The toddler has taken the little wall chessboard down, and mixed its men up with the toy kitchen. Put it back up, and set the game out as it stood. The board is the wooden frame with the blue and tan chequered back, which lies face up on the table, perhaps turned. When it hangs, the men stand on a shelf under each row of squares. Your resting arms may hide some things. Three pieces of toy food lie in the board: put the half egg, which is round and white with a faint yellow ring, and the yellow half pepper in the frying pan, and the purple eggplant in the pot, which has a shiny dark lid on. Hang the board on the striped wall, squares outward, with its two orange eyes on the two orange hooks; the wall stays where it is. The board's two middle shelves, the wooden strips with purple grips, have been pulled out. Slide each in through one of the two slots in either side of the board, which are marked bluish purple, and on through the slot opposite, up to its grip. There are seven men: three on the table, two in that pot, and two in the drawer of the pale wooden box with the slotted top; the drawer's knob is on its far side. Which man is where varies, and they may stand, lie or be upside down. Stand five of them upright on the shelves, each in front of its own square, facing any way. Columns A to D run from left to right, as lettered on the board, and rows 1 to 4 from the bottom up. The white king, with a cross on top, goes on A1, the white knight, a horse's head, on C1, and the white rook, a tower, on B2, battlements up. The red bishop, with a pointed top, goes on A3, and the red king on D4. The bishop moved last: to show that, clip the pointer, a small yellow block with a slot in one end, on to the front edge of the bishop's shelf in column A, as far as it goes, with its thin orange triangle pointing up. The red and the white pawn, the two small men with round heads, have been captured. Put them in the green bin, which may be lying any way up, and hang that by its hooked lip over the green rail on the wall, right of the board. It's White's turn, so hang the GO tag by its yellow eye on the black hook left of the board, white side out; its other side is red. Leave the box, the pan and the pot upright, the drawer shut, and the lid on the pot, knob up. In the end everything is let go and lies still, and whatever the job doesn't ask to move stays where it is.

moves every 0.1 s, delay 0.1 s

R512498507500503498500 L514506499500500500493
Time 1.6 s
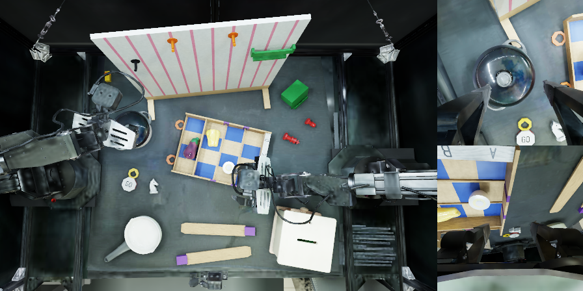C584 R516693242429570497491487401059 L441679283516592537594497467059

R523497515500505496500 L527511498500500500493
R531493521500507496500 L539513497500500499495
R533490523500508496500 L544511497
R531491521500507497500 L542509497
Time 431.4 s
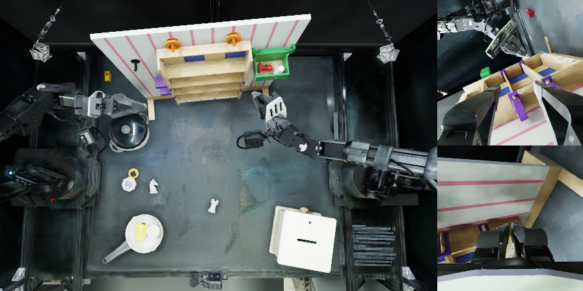C584 R531686307448547571526588460000 L458667290595527485480591537036

R505514497499500497500 L496510486512517507500
R505514498498500496500 L497510484512518507500
R506514498498501496500 L497510483512519506500
R506514498498501497500 L498511483513519506500
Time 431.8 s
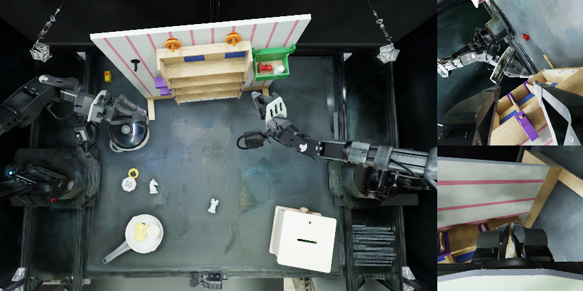C584 R531687306448548571526588460000 L457670285588537470484582554036

R505513498499501497500 L497511483512519505500
R505513498499501497500 L498511483513519505500
R504514498499500497500 L497511483513519505500
R504514497499500497500 L497511483513519505500
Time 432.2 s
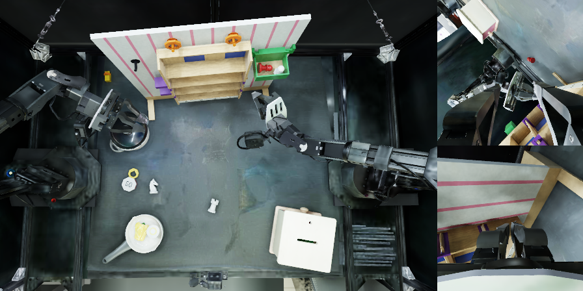C584 R531686307448547571526588460000 L457673279577548457494572569036

R505514498499500497500 L497511483512519504500
R505514498498501497500 L497512484512519503500
R505515497498501496500 L497512484513519503500
R505515498498501496500 L497512484513519503500
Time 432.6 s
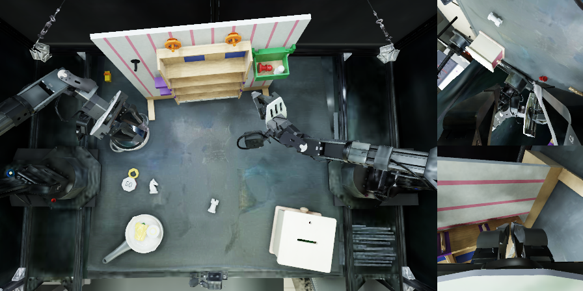C584 R531686307448547571526588460000 L456677274564558449509560579036

R505514498499500497500 L497512485513519503500
R504514498499500497500 L497512486513519503500
R505514498499500497500 L497513486513519502500
R505514498498501496500 L497513486514520502500
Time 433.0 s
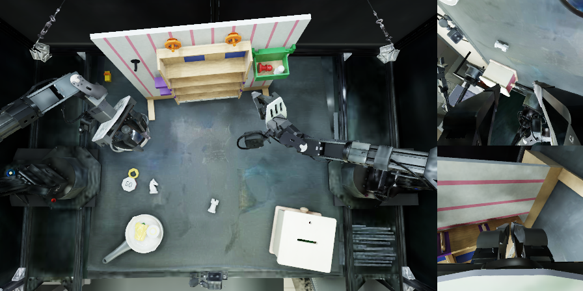C584 R531686306448547571526588461000 L455680268549567445527549583036

R506515498498501496500 L497513486514519501500
R505514498499500496500 L497513486513519501500
R504514497499500497500 L497514486513519501500
R504513498499500497500 L498514487513520501500
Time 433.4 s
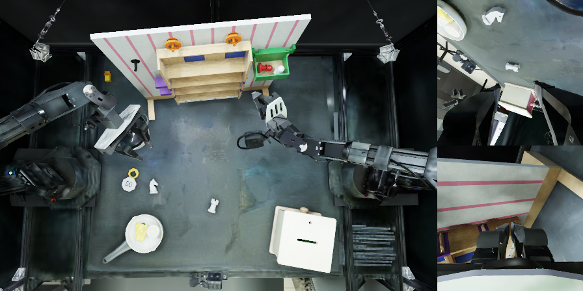C584 R531686306448547571526588461000 L455685262535576446546536581036

R505514498498500497500 L498514487514520500500
R505514498498500497500 L498514487514520500500
R505514498498501497500 L497514487513520500500
R506514498498501497500 L497514487513520499500
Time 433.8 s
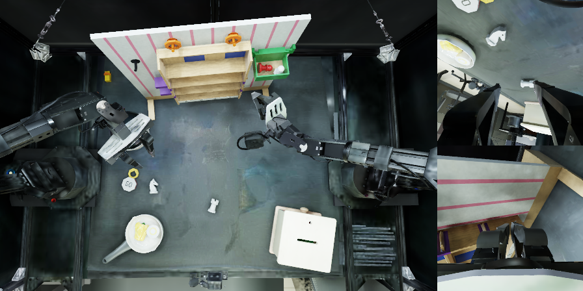C584 R531686306448548571526588460000 L454689257522584450565525572036

R505514498499501497500 L498514488513520499500
R505514498499501497500 L497515487513520499500
R505513499499501497500 L497516487513520499500
R505515498498500496500 L496517488513520499500
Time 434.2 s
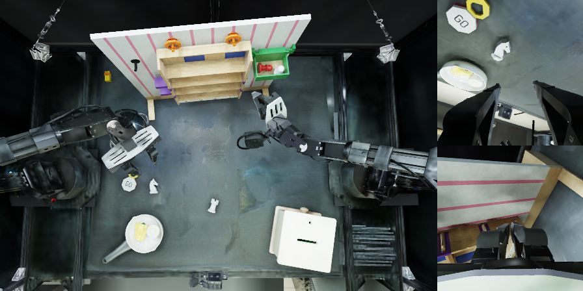C584 R531686307448547571526588461000 L454693252513590459581514557036

R505515498498500496500 L495518487513520500500
R505514498499501497500 L494518487513521499500
R505514498499501497500 L494519487513521499500
R505514499499501496500 L494519488512520499500
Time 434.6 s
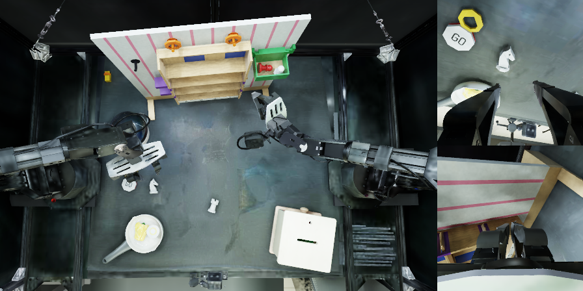C584 R531686307448547571526588461000 L454698247506595470593505537036

R505515498498500496500 L495514493509514500500
R505515498498500496500 L495512495508512500500
R504514497499500497500 L495512496507511500500
R505513498499500497500 L495512495507510500500
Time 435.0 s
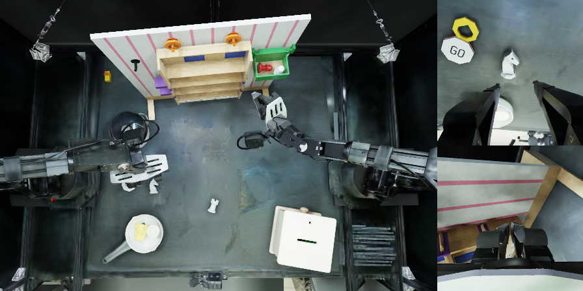C584 R531686306448548571526588460000 L454702243503598478597502522036

R505514498499500497500 L495511496506509500500
R505514498499501496500 L495508499505507500500
R506515498498501496500 L495508500504506500500
R505515498498501496500 L495509499504506500500
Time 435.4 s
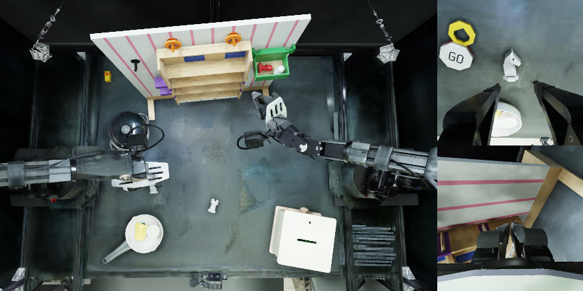C584 R531686306448547571526588460000 L454704242503598483599500514036

R504514498499500497500 L495509498505507500500
R504514498499500497500 L495508498505507500500
R504513498499500497500 L495506500503505500500
R505514498499500496500 L496505503502502501500
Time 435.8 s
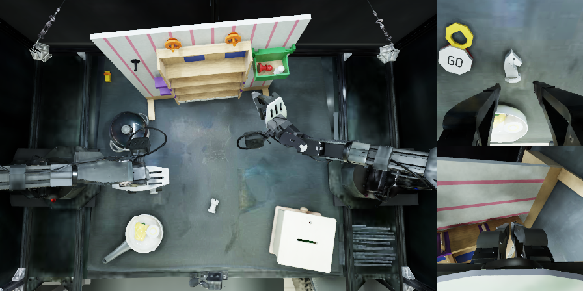C584 R531686306448547571526588461000 L454705240502599486600499507036

R506515499498501496500 L496504503
R505515498498501496500 L496503503
R505514499499501497500 L497503503
R504513498499500497500 L497503504
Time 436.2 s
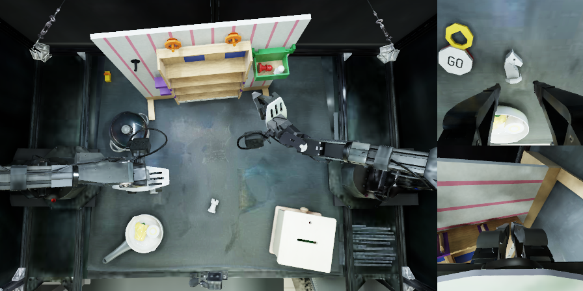C584 R531686306448548571526588460000 L453705240502599486600499507036

R504514498499500497500 L497503504
R504514498498500497500 L496503504
R505515498498500496500 L497502503
R505514498499501496500 L497502504
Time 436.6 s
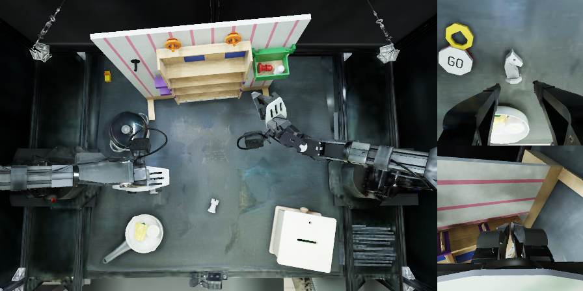C584 R531686306448548571526588460000 L453705240502599486600499507036

R505514498499501496500 L497502503
R505514499499501497500 L497502503
R504514498499500497500 L496503504
R505514498499500497500 L497502503
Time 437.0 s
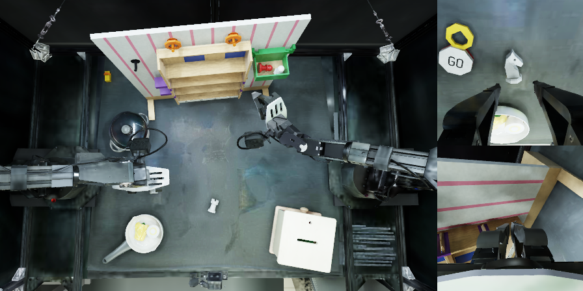C584 R531686306448547571526588461000 L453705240502599486600499507036

R505515498498501496500 L497502504
R506515498498501496500 L497502504
R505514498498500496500 L497503504
R504513498499500497500 L497502503
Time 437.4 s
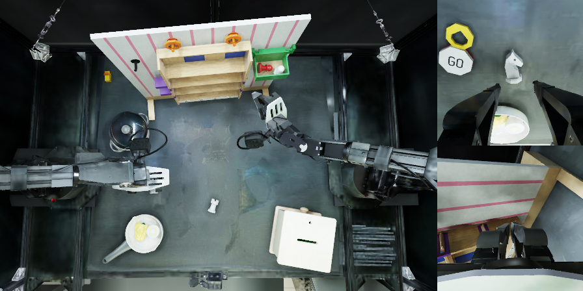C584 R531687306448548571526588460000 L453705240502599486600499507036

R504513498499500497500 L497502504
R505513499499500497500 L496503503
R505514499499501497500 L497502504
R505513499499501497500 L497502504
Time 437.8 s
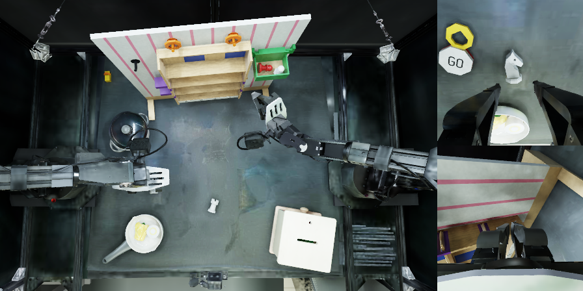C584 R531686306448547571526588461000 L453705240502599486600499507036

R505514498498501497500 L497502503
R506515498498501497500 L497502503
R505514499498501497500 L497502504
R505514499498501497500 L497511503
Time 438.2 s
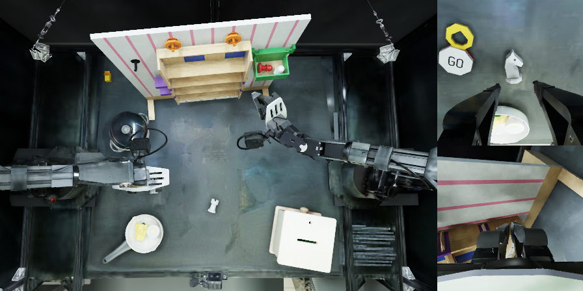C584 R531686306448547571526588460000 L453705240502599486600499507036

R505514499498501497500 L497518502
R505514498499500496500 L497516501
R505514498499500497500 L496515500
R505513499499501497500 L496515500
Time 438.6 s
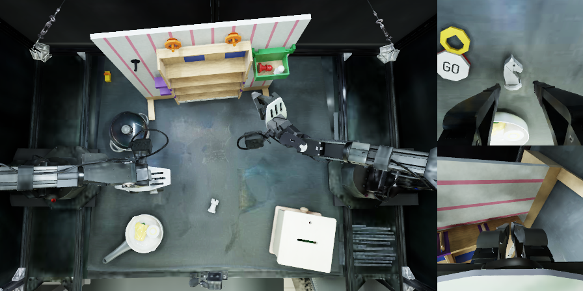C584 R531686306448547571526588460000 L454710240502599486600499508036

R505513499499501497500 L496515501
R505513499499501497500 L495512502
R504513499499500496500 L495510501
R504513498499500496500 L495510501
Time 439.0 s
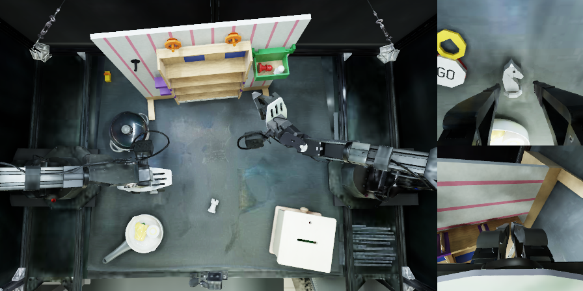C584 R531686306448547571526588460000 L454713240502599486600499508036

R504514498498500496500 L495510501
R504513498499500497500 L495510501
R504513499499500497500 L495510501
R504512499499500497500 L495509501
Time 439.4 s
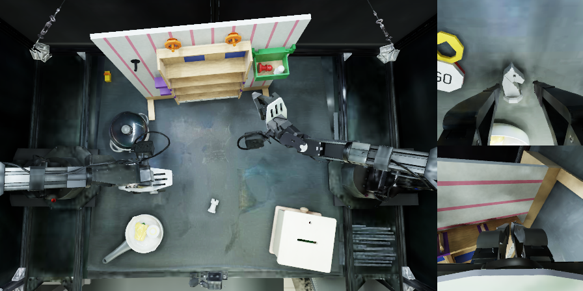C584 R531686306448547571526588460000 L454716239502599486600499508036

R504513498499500497500 L495507501
R504513498498501497500 L495505502
R504512499499501497500 L495503502
R505513499499501497500 L495503502
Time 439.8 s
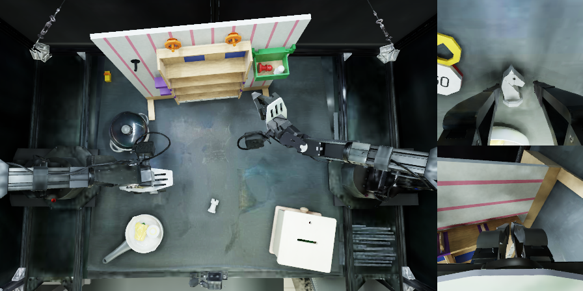C584 R531687306448548571526588460000 L454716239502599486600499508036

R504512499499500496500 L495503502
R504513498499500496500 L495503502
R504513499499500496500 L495503502
R504513499499500497500 L495503502
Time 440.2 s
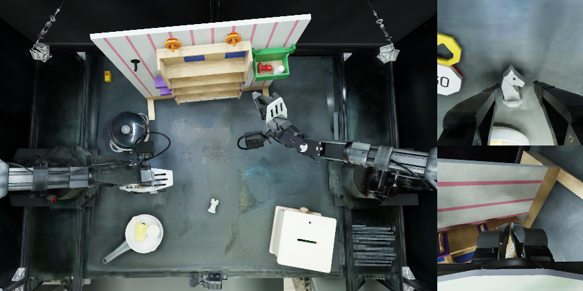C584 R532687306448548571526588460000 L454716239502599486600499508036

R503513498499500497500 L495503502
R504513499499500497500 L495503502
R504513499499500496500 L496502502
R504513499499501496500 L498500502
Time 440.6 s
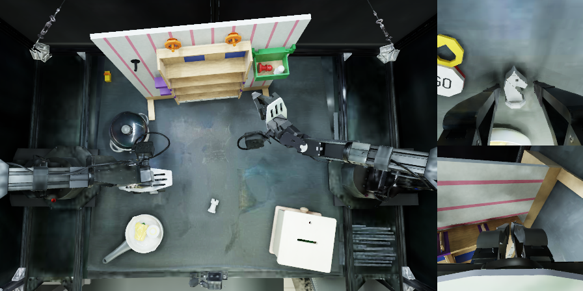C584 R531686306448547571526588460000 L453717239501599487600500507036

R505513499499501497500
R504513499499500497500
R503513498499500497500
R504514498498500496500
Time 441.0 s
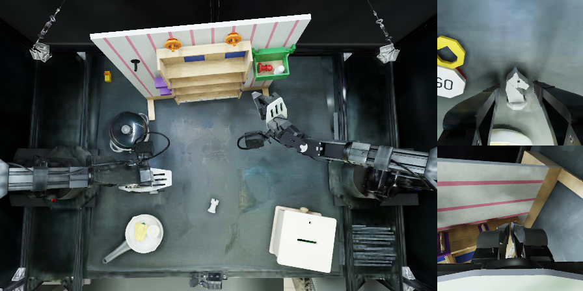C584 R531686306448547571526588461000 L453717239501599487600500507036

R504513499498500497500
R504513499499500496500
R504511499499501497500
R504513499499501497500
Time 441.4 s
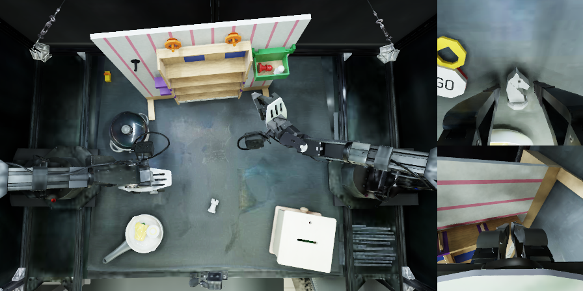C584 R531687306448548571526588460000 L453717239501599487600500507036

R504511499499500497500
R504512499499500497500
R504513499499500497500
R504513499499500497500
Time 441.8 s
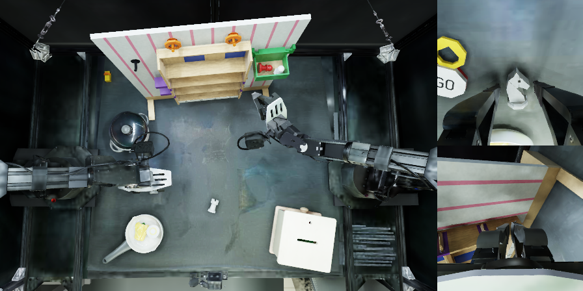C584 R531687306448548571526588460000 L453717239501599487600500507036

R504513499499501497500
R505513498499501496500
R505513499499501497500 L500501499500500500464
R504513499499500496500 L500501499500500499464
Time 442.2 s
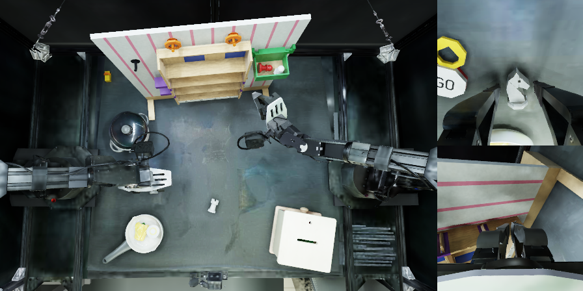C584 R531686306448547571526588460000 L453717239501599487600500507024

R504513499499500497500 L500500500500500499477
R504513499499500497500 L500500500500500500477
R504513498498500497500 L500500500500500500477
R504513498498501496500
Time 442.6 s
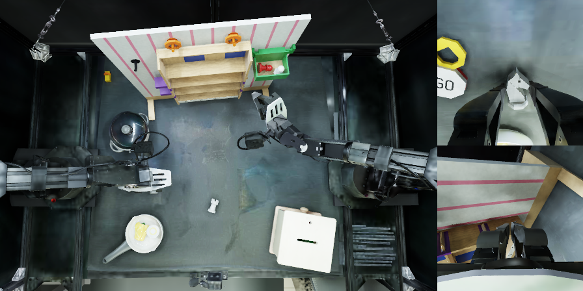C584 R531686306448547571526588461000 L453717239502599487600499507024

R505514499499501496500
R504512499499501497500
R503512499499500497500
R503512499499500497500
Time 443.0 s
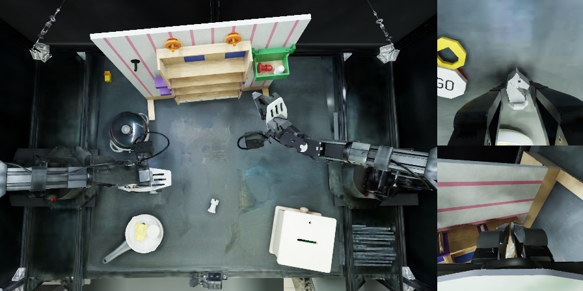C584 R532687306448548571526588460000 L453717239502599487600499507023

R503513499499500497500
R504512499499500497500
R504512499498500497500
R504513499498501497500
R504512499499501497500
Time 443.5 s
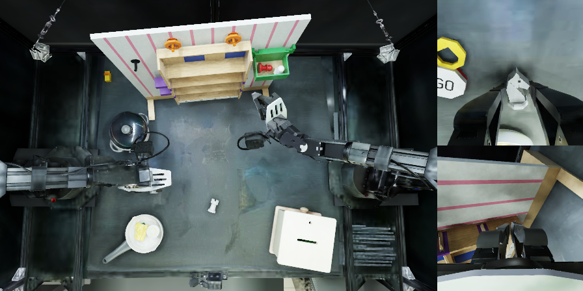C584 R531687306448548571526588460000 L453717240502599487600499507023

R504512499499500497500
R504511499499500497500
R504512499499500497500
R504512499499501497500
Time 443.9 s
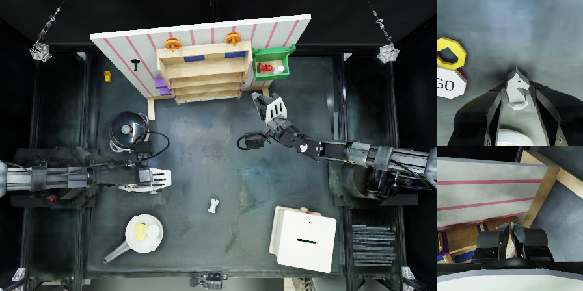C584 R531687306448548571527588460000 L453717240502599487600499507023

R504512499499501497500
R515503500499503497500 L499486500
R525494501499505497500 L499472500
R537483502499507498500 L507466507505500500490
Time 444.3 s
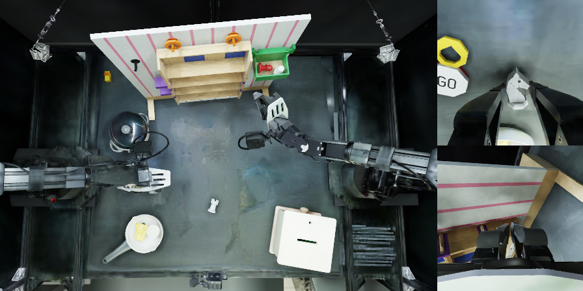C584 R534685306450548572527588460000 L452714240501599487600500506023

R544478504498510498500 L517466513511500499490
R544479505498510498500 L521476517515501499490
R541482504498510499500 L523484519517502499490
R534489503498508499500 L521490517515501499490
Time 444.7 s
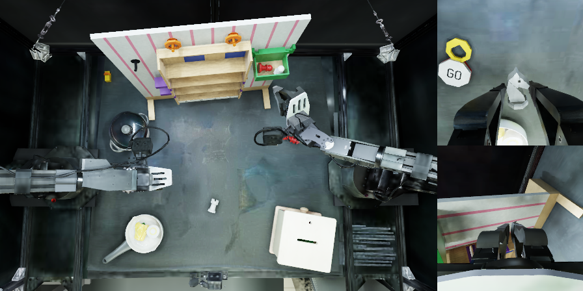C584 R547673307457548577523588458000 L456705245501600503600499506023

R531491503498507498500 L523492520518501499490
R530492503498507497500 L526492523520501499490
R521498502498506497500 L529490526522502499490
R511506501498503498500 L529490527523502499490
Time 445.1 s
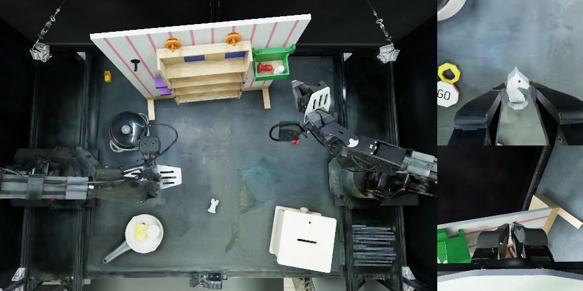C584 R556666308462547579519588457000 L464703253501597526600498504023

R504511501498501497500 L529489527524501499490
R502511501498501497500 L529489527524501499490
R502512501498501497500 L530489527524502499490
R502511501498501496500 L530488527524502499490
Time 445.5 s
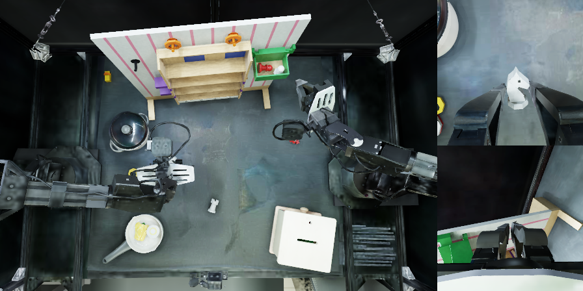C584 R557666308462548579518588456000 L472701263501586552600498502023

R501511501498500497500 L530487527524501499490
R501510501499500497500 L530487527524501499490
R502510502499501497500 L529486527524501499490
R502510501499501497500 L529486526524501498490
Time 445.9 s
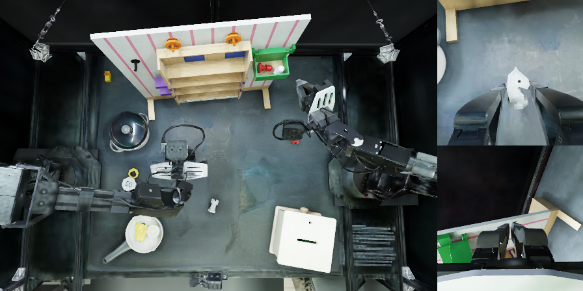C584 R557666308462548579519588456000 L481698272501568573600499500023

R502510501499501497500 L529485526524502498490
R501510501498501497500 L529485526524501498490
R501511501498501497500 L530483526524501498490
R501511500498500497500 L529483527524501498490
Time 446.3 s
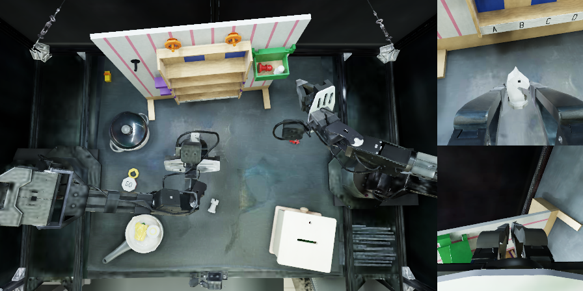C584 R557666308462548579518588455000 L490695281503545589600499497023

R501510501499500497500 L528482529525500498490
R501510501499500497500 L527482531525500498490
R501510501499501497500 L525483529523500497490
R501510501499501497500 L522483525520500497490
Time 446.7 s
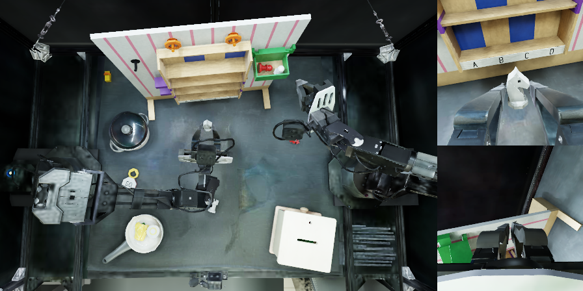C584 R557666308462548579519588456000 L499692289505518598600502494023

R501510501499501497500 L518484522516499497490
R500510500498500497500 L511487514510499497490
R500511500498500497500 L506489513506499497490
R500511500498500497500 L504491514504499497490
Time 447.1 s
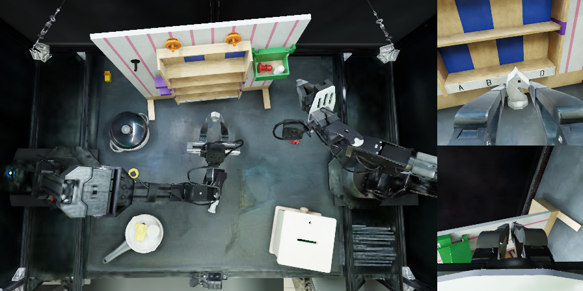C584 R557666308463548579519588456000 L503690294506505600600503494023

R500509501 L503491515503499497490
R500510501 L502491515503499497490
R500510501 L503491513503499497490
R501509502 L503491511502499497490
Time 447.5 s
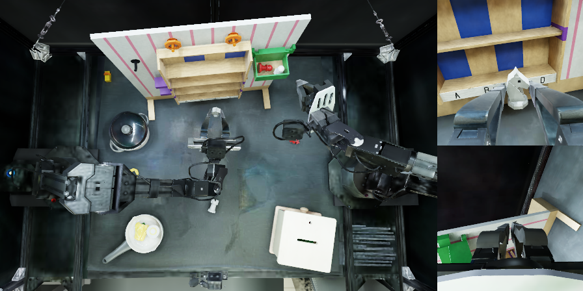C584 R557667308463548579519587455000 L503690298506502600600503494023

R500509501 L503492511502499497490
R500509501 L502491511502499497490
R501509502 L502492509502499497490
R501510501 L502492507502499497490
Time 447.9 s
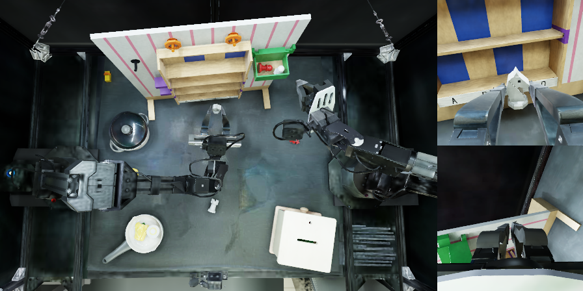C584 R557667308463549579519587455000 L504690300506501600600503494023

R501509502 L502492505501499497490
R501509502 L501491504501499497490
R501510501 L501492504501499497490
R500509501 L501491504501499497490
R500509501 L501491504501499497490
R500509501 L501491504501499497490
R500509501 L501491504501499497490
R500509501 L501491504501499497490
R500509501 L501491504501499497490
R500509501 L501491504501499497490
R500509501 L501492504
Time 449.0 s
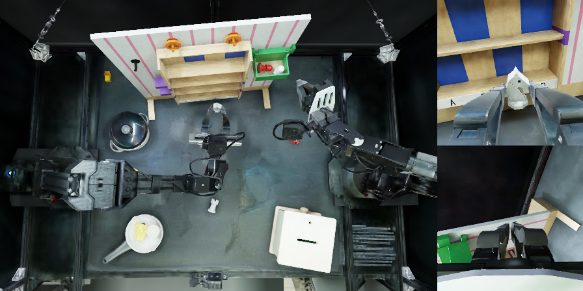C584 R557667308463549579519587455000 L504689301506500600600502494023

R500509501 L500494503
R500509501 L500494502
R500509501 L501494501
R500509501 L500495501
R500510501 L500495501
R500509501 L500495501
R500509501 L500495501
R500509501 L500495501
R500509501 L500495501
R500509501 L501495501
R500509501 L501495501
R500508501 L500496501
R500509501 L500496501
R500508501 L500496501
R500508501 L500496506
R500508501 L500497509
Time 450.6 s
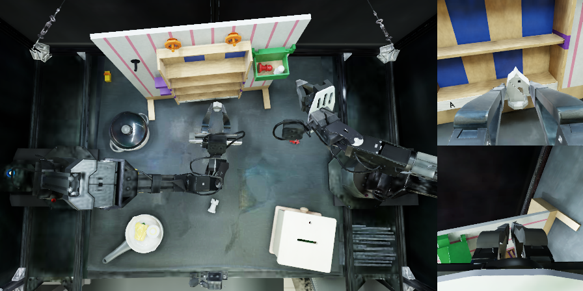C584 R557667308463549579519587455000 L504689301506500600600501494023

R500508501 L499497510
R501509501 L500497507
R501509501 L500497506499500499490
R500508501 L500497506
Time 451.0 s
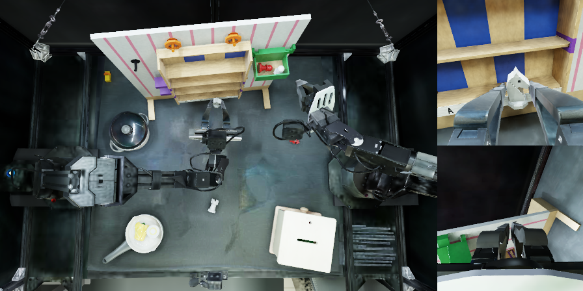C584 R557667308463549579519587455000 L504689304505500600600501495023

R501508501 L499497507
R501508501 L499496508
R500508501 L499496506
R501508501 L499497503
